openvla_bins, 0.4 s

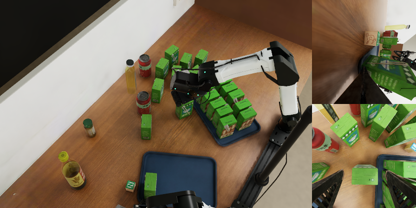R 117 -36 1216, -21 13 97, 89 -40 25, 89. L -42 359 1071, 7 -46 89, 5 -89 -46, 0. Camera 1101, 0 -58 -82

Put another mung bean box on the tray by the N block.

128 128 129 128 128 128 229 128 128 128 128 128 128 0
